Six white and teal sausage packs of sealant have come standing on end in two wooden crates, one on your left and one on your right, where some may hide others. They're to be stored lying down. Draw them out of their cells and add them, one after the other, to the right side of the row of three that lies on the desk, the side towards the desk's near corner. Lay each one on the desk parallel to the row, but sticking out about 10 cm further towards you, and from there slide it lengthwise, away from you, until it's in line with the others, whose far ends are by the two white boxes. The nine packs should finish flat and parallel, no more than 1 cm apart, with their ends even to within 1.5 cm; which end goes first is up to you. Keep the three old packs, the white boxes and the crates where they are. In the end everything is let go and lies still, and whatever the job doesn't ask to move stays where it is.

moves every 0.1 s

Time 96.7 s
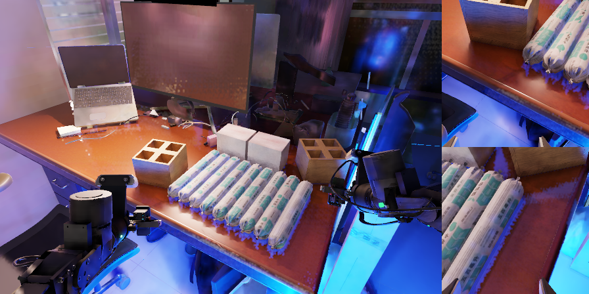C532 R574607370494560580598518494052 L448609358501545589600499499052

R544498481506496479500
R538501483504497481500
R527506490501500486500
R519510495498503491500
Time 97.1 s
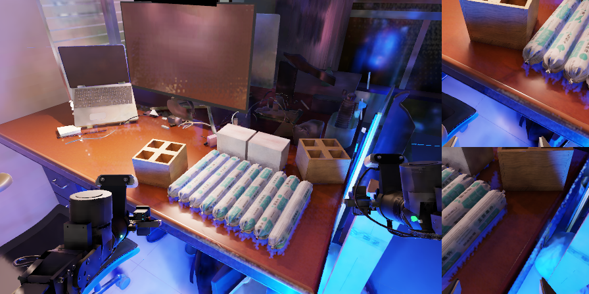C532 R581604365494552585600505504052 L448609358501545589600499499052

R515511498496505494500
R516511498496506494500
R516511498496506494500
R516511498496506495500
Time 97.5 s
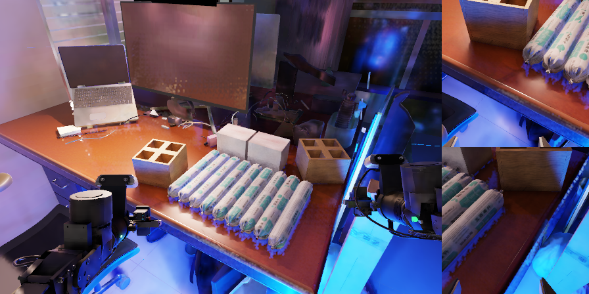C532 R582604365496553585600503503052 L448609358501545589600499499052

R512510498496505496500
R508507498497503497500
R504504499498502498500
R502501500
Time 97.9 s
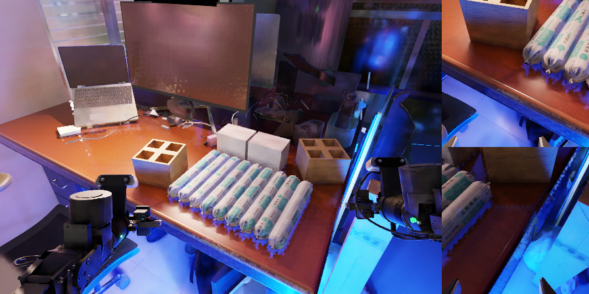C532 R585607365501555583600500500052 L448609358501545589600499499052

R501500500
hold
hold
hold
hold
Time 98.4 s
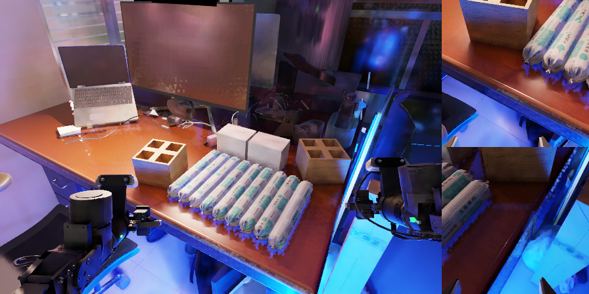C532 R585607365501556583600499499052 L448609358501545589600499499052

hold
hold
hold
hold
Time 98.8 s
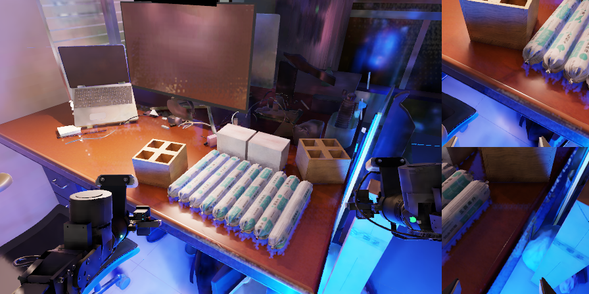C532 R585607365501556583600499499052 L448609358501545589600499499052

hold
hold
hold
hold
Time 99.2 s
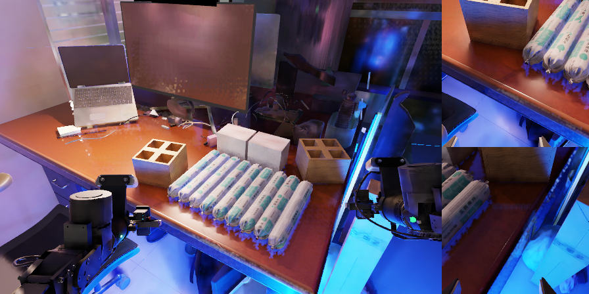C532 R585607365501556583600499499052 L448609358501545589600499499052

hold
hold
hold
hold
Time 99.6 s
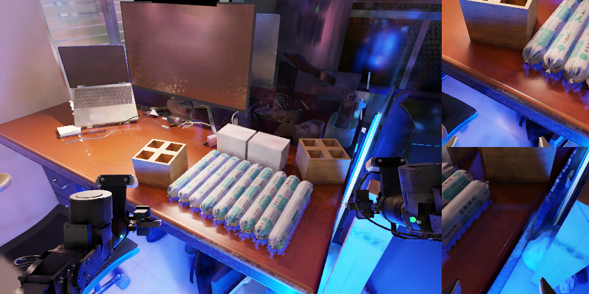C532 R585607365501556583600499499052 L448609358501545589600499499052

done
